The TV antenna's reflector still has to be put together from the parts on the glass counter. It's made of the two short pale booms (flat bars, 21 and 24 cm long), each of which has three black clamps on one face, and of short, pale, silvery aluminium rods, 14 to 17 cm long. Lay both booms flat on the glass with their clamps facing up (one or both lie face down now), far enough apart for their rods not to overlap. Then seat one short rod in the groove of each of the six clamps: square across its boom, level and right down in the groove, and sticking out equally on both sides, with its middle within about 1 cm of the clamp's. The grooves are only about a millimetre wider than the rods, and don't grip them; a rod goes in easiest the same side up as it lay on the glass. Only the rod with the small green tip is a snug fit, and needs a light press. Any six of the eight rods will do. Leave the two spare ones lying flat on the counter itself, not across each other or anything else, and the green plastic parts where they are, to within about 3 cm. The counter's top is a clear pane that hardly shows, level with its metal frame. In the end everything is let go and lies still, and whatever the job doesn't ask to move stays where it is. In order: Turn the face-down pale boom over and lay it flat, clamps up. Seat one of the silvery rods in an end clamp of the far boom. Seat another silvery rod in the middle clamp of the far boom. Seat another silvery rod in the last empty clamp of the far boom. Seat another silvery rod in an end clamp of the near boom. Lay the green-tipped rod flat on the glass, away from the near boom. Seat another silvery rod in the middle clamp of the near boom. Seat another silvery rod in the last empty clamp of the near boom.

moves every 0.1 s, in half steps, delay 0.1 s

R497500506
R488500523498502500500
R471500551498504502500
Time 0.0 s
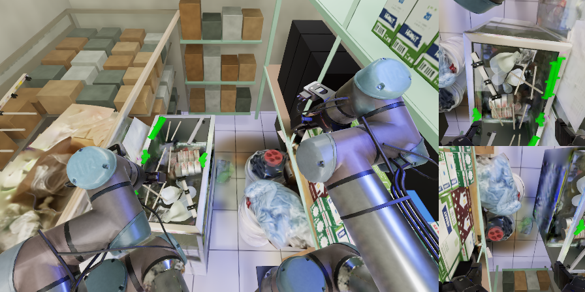C548 R568619375498588548400499498088 L441647345498588547400500496088

R451500588496506502500
R427506625494508503500
R402516659492510503500
R374532690490512503500
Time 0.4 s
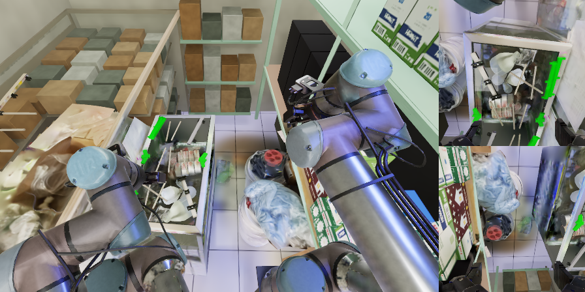C548 R562620386498589546400498501088 L441647345498588547400500496088

R348552714488514503500
R374548670492510503500
R355570682492512503500
R334596690490514503500
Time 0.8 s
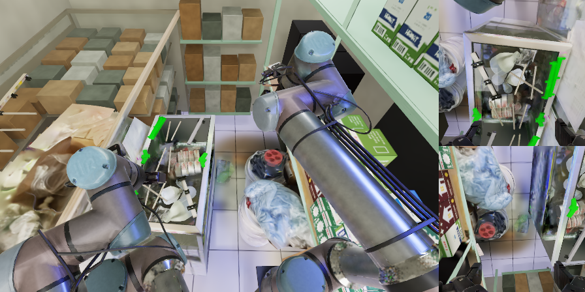C548 R546625409499591542400497506088 L441647345498588547400500496088

R362582653492510501500
R336612666492512501500
R314646674492514499500
R347624637494512499500
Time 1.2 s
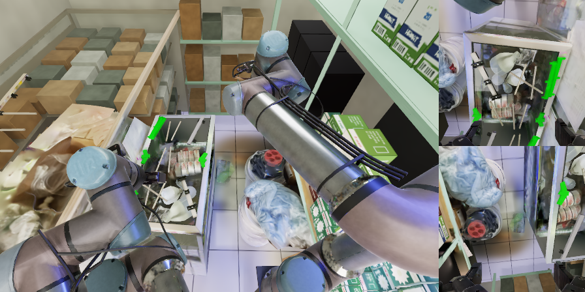C548 R527636430501592538401496511088 L441647345498588547400500496088

R323656645492512499500
R369620603494510499500
R342656611494510499500
R324690611494512499500
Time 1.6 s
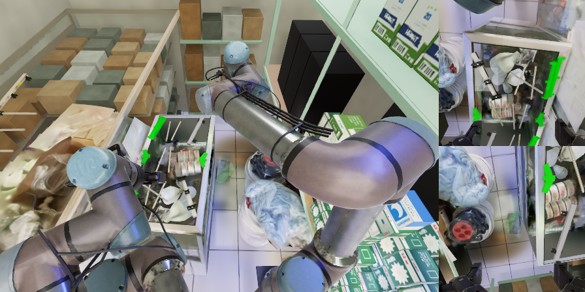C548 R508653446503593535401497516088 L441647345498588547400500496088

R354660588494510499500
R341690584494512497500
R338708576494512497500
R370668555496510498500
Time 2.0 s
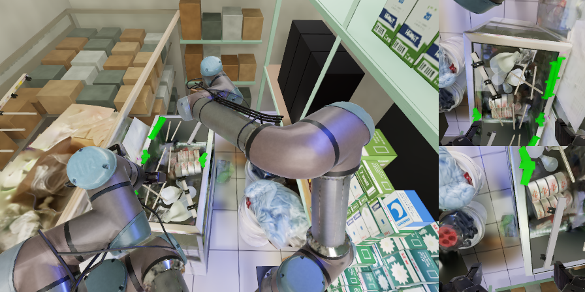C548 R489675457505594533402498521088 L441647345498588547400500496088

R368682549496510498500
R375682540496510498500
R380682532498508498500
R395666524498508498500
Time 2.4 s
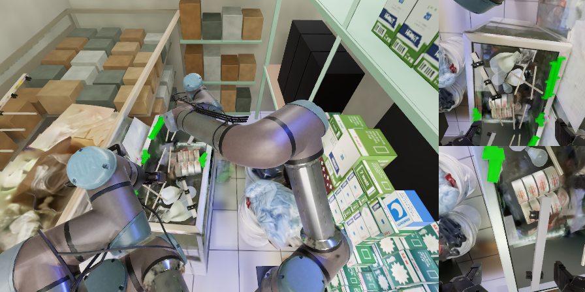C548 R474697463507595531403499525088 L441647345498588547400500496088

R420630514
R447588509
R470552503
R484528502
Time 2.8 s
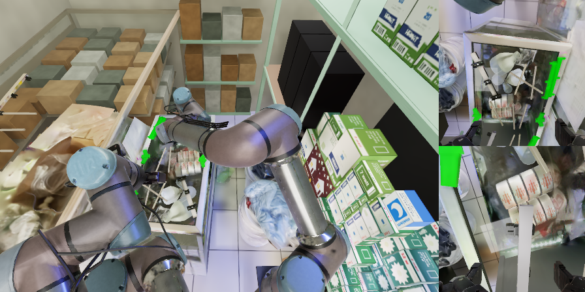C548 R465711465509595530404500528088 L441647345498588547400500496088

R492514501
R496508500
R496504500
hold
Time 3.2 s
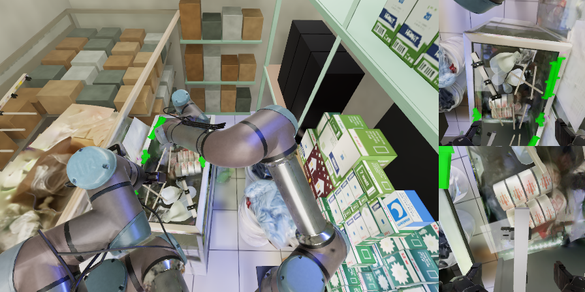C548 R464713465509595530404500528088 L441647345498588547400500496088

hold
hold
hold
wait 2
R500508502500500500460
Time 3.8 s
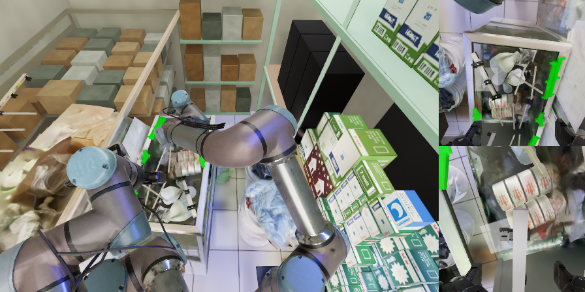C548 R464713465509595530404500528088 L441647345498588547400500496088

R499516506500500500460
R499524508500498500460
R499528508
R499532510500498500467
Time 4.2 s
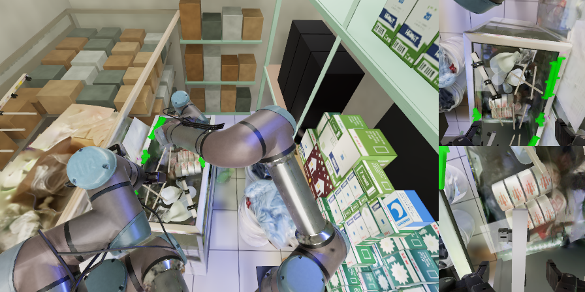C548 R463715465509595530404500527056 L441647345498588547400500496088

R499532510500498500483
R501526508500498500491
R501518506500500500487
R502512504500500500495
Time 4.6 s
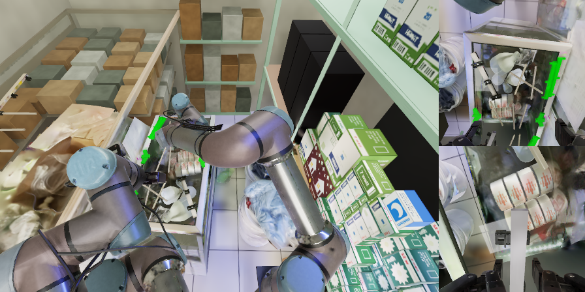C548 R463718466509595531404500527039 L441647345498588547400500496088

R502506502500500500491
R502504502500500500491
R502502502500500500465
R502502500500500500466
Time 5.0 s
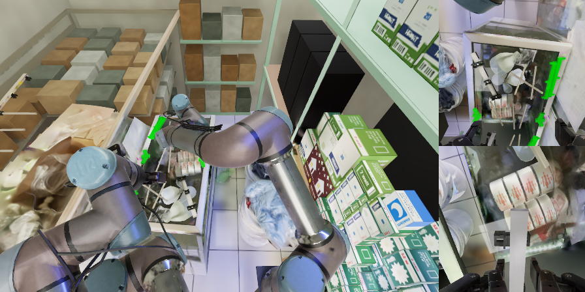C548 R463719467509595531404500527030 L441647345498588547400500496088

R502500500500500500470
R502500500500500500471
R502490500500500500481
R504478498498500500481
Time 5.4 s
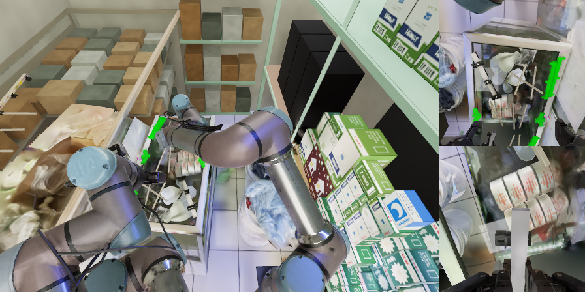C548 R463719467509595531404500527019 L441647345498588547400500496088

R506468499498500500482
R506458499
R504452500
R504450500
R504460500
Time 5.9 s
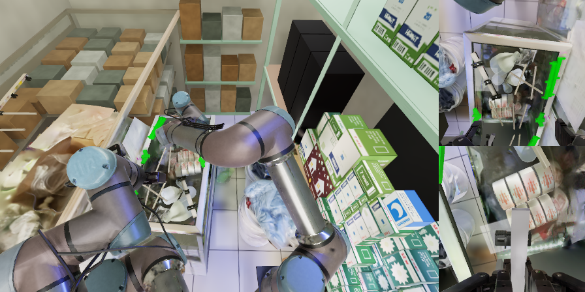C548 R464715467509595530404501527019 L441647345498588547400500496088

R502470500
R500480500
R500486500
R498490500
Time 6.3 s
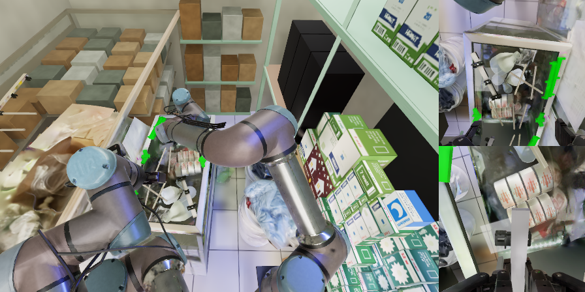C548 R464712467509595530404501527019 L441647345498588547400500496088

R498492500
R500496500
hold
hold
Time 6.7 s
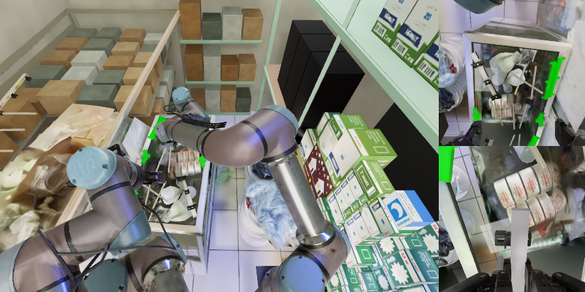C548 R464711467509595530404500527019 L441647345498588547400500496088

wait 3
R500500498502502502490
R501490494501506510490
R499474486502514520490
R500452478503524534490
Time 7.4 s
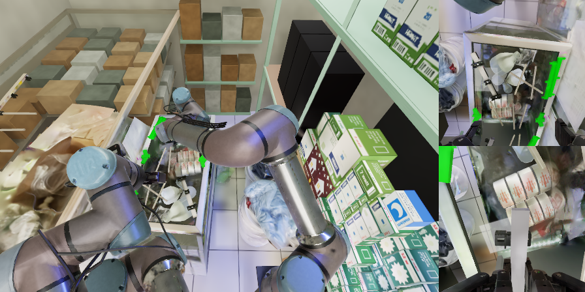C548 R464710466507595530404498528019 L441647345498588547400500496088

R501428466503534551490
R503404452502542564490
R504380438500550578490
R508356420497554588490
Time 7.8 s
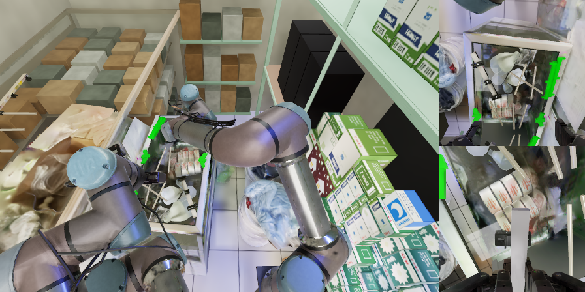C548 R464701462490594532412477541019 L441647345498588547400500496088

R514334401492556598490
R522314380489554605490
R531300356483550611490
R541288331479544612490
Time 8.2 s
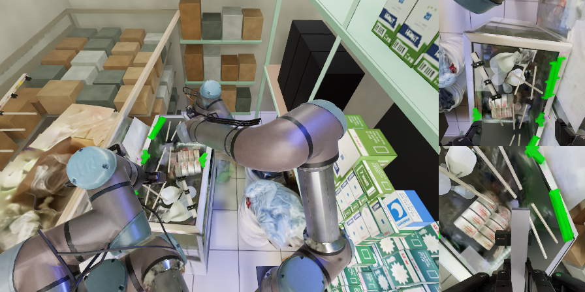C548 R466681450460585535440447560019 L441647345498588547400500496088

R536336363483530587490
R546334344479524586490
R554334321477518586490
R568326288473514590490
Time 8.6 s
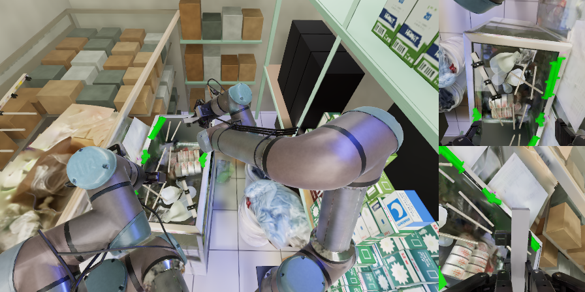C548 R471659432434566536474435571019 L441647345498588547400500496088

R556364325479508570490
R564368303477502570490
R570376288475496568490
R557406329481496552490
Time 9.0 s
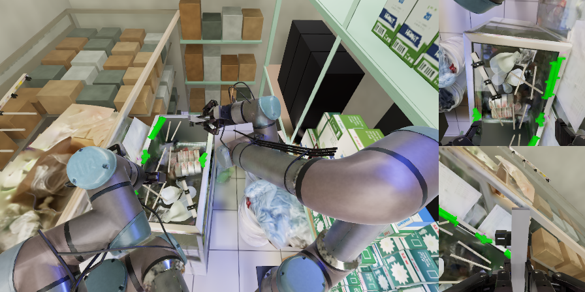C548 R478641408417545533497438578019 L441647345498588547400500496088

R564410307479492552490
R567420298479488548490
R572426282479484548490
R572436280479482544490
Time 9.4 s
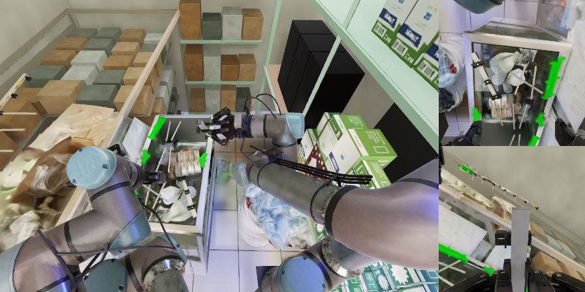C548 R486630385408528527507445583019 L441647345498588547400500496088

R567452298480482538490
R555466329485484529490
R541480373488488521490
R526488418493492513490
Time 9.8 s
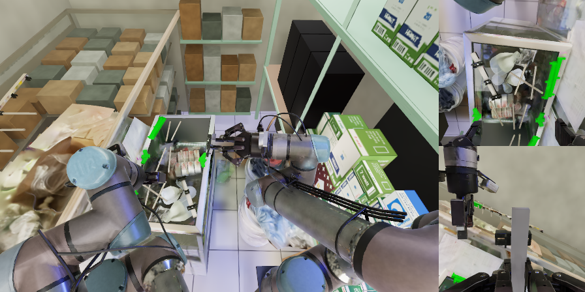C548 R494624361403515518509453588019 L441647345498588547400500496088

R515494453495496508490
R508498477
R503500488
R503502494
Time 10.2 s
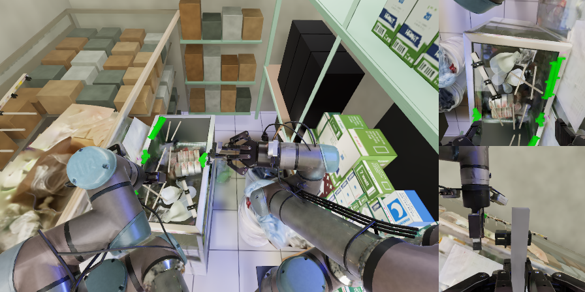C548 R495623356402512516509454589019 L441647345498588547400500496088

hold
hold
hold
hold
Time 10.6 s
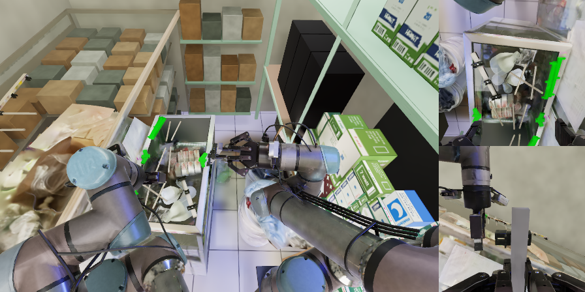C548 R496623355402512516509455589019 L441647345498588547400500496088

hold
L508506501496500496500
L528518503488502481500
L558536504476504459500
L596548504460504434500
L633550501445502410500
L661540498429496388500
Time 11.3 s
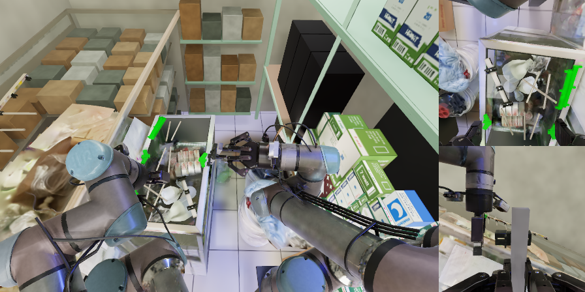C548 R496623355402512516509455589019 L449652346516592537402518496088

L679516500412486373500
L684484509399476365500
L674452526389464362500
L652428549383456368500
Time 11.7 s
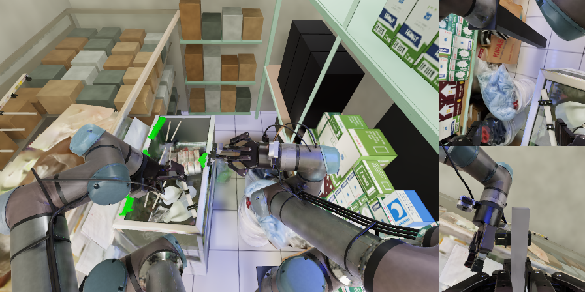C548 R496623355402513516509455589019 L471654346562578506425561476088

L623418575380450379500
L593420596380448393500
L564434607388450410500
L542452605405458430500
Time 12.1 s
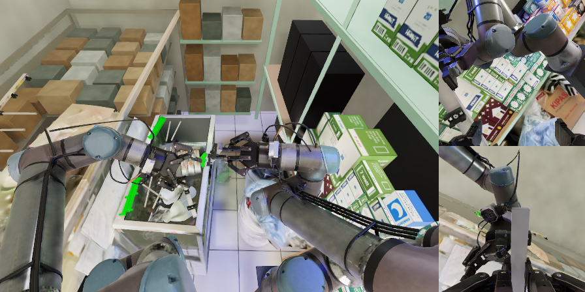C548 R496623355402512516509455589019 L486644354593537493468566432088

L523470587429468451500
L512482562453478469500
L506492537472488483500
L502496520485494492500
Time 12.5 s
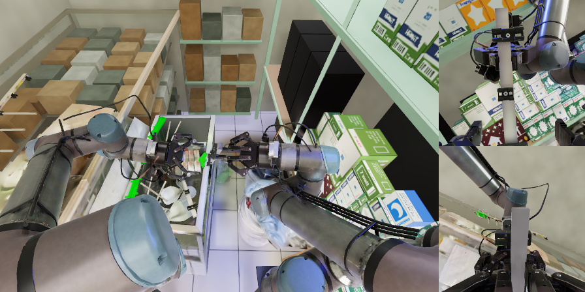C548 R496623355402512516509455589019 L488641363599517497490547413088

L501498510492498497500
L500498504
hold
hold
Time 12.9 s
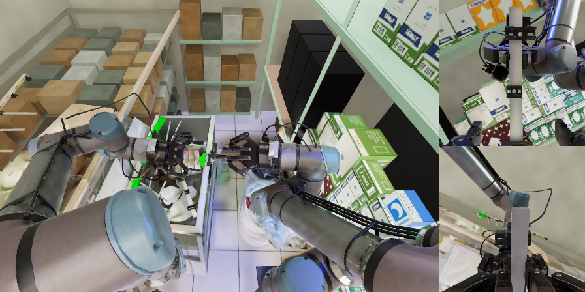C548 R496623355402512516509455589019 L488641365599515498491545411088

hold
hold
hold
L510502501500500500460
L518502500500498500460
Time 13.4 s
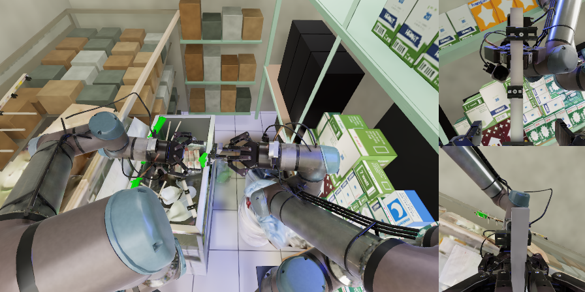C548 R496623355402512516509455589019 L489640365599515498491544411088

L518502500500498500460
L522504498
L524504498500500500463
L522504498500500500479
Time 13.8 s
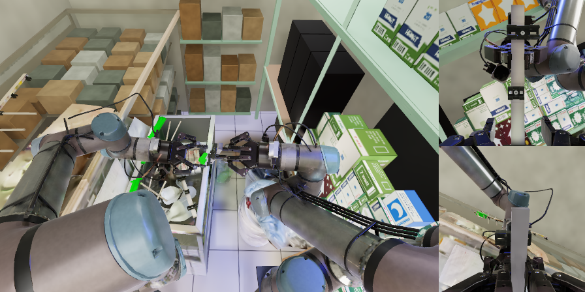C548 R496623355402512516509455589019 L491641365599515498492544411047

L522504498500500500491
L522504498500500502490
L520504498
L518502498
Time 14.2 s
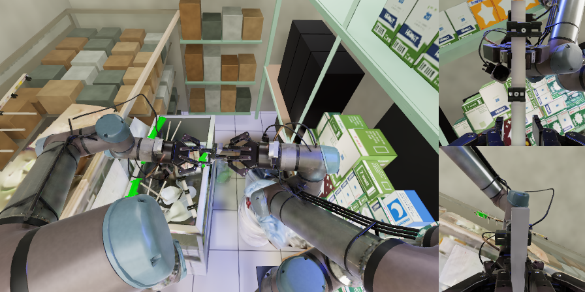C548 R496623355402512516509455589019 L494641365599516498491544411038

L512502499
L508502499
L504502498500500500492
L504502498500500500492
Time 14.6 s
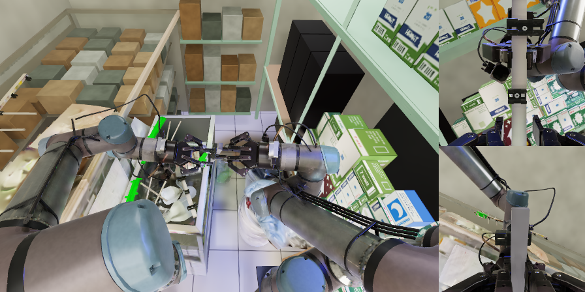C548 R496623355402512516509455589019 L495641365599516498491544411038

L502502498500500500462
L502502498500500500462
L500500500500500500468
L500500500500500500470
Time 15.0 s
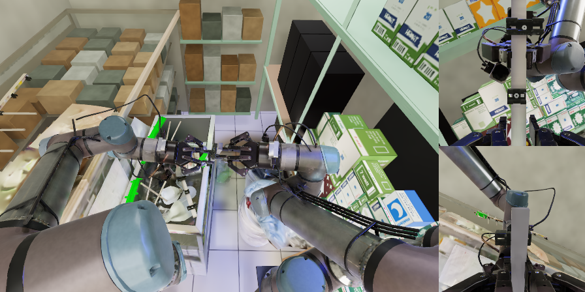C548 R496623355402512516509455589019 L495641365599516498491544411019

R500500500500500500527 L500500500500500500482
R502498500500500500527 L500500500500500500482
R504498500500500500527 L496498500500500500482
R506498499500500500527 L494494499
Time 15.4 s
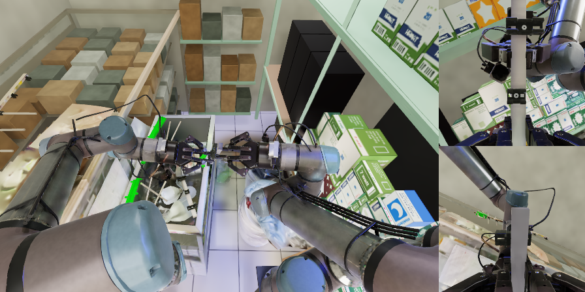C548 R496623355402512516509455589028 L495641364599516498491544411018

R508498499500500500518 L492492501
R508498499 L490492501
R508498499 L490490501
R508498499 L490492501
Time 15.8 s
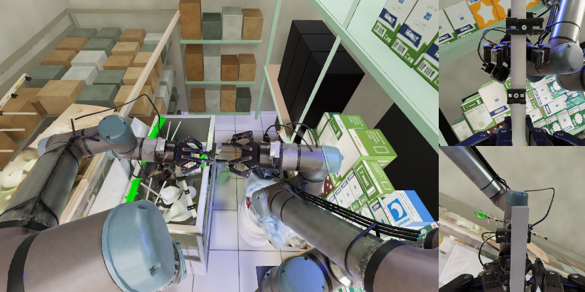C548 R497623355402512516509455589045 L494641364599516498491544411018

R506498499 L492492501
R506498499 L492494501
R506500499 L492494501
R506500499 L492494501
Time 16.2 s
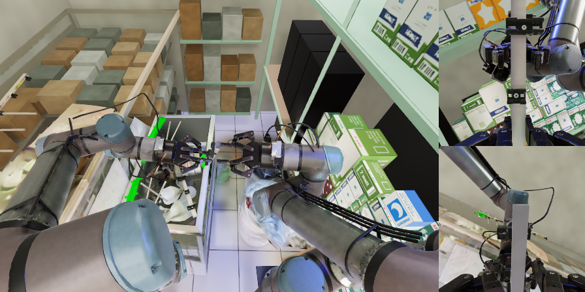C548 R497623355402512516509455589045 L494640364599516498491544411018

R506500501 L492492501
R506500501 L492492501
R506500499 L492492501
R506500499 L492494501
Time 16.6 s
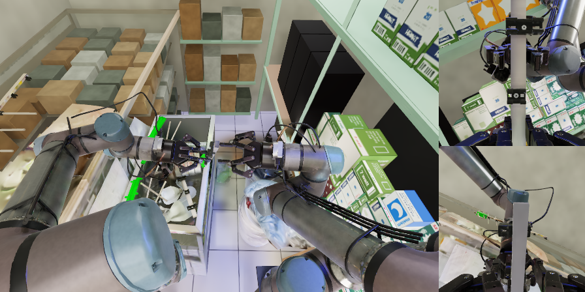C548 R498623355402512516509455589045 L493639364599516498491544411018

R506498499 L492494501
R506498499 L492494501
R506500499 L494494501
R504500500 L494494501
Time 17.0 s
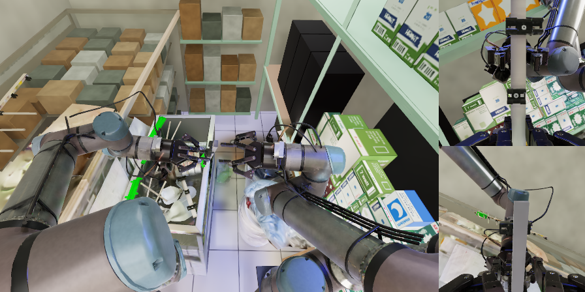C548 R499623355402512516509455589045 L492639364599516498491544411018

L496496502
L498496502
hold
hold
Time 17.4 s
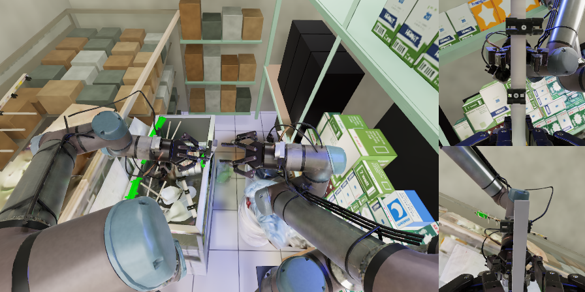C548 R499623355402512516509455589045 L492638365599516498491544411018

hold
L498502504502502500490
L491508509506510505490
L484518522513522513490
L472536541520536522490
L457558566529550533490
L442584595536562544490
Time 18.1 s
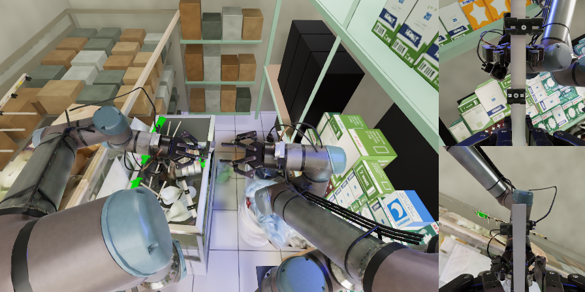C548 R499623355402512516509455589045 L490640367597521491482548414018

L428616631545572553490
L414648670550578563490
L431626644541560550490
L426648677545562557490
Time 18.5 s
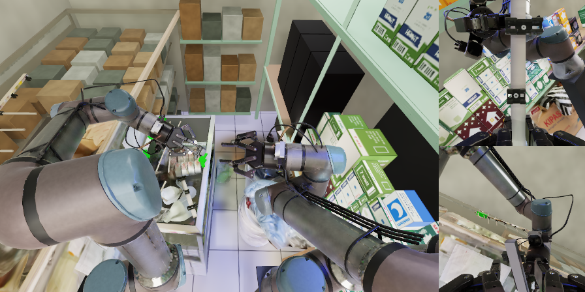C548 R499623355402512516509455589045 L480654383582547468445554436018

L424668713550562563490
L440638677541548550490
L440658719546550559490
L459618665536536544490
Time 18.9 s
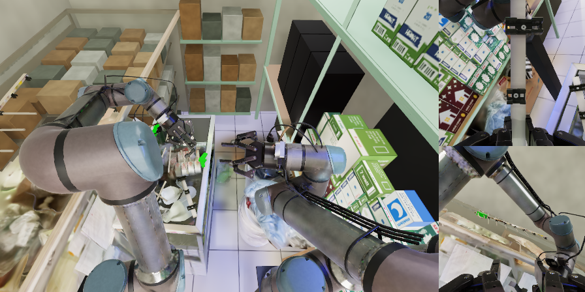C548 R499623355402512516509455589045 L472672405561570462421548462018

L457638707543538553490
L461654743550540559490
L472626702541532548490
L477634727547532551490
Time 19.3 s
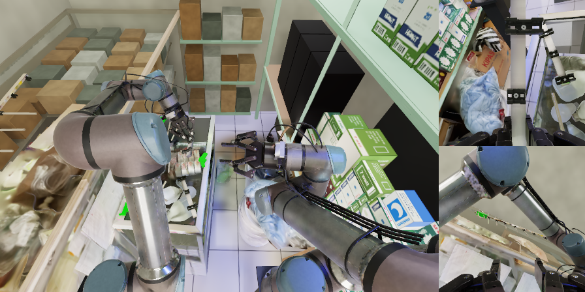C548 R499623355402512516509455589045 L466688431537588469407533484019

L488632734549528551490
L493602684540522540490
L501600687542518540490
L509588674540516538490
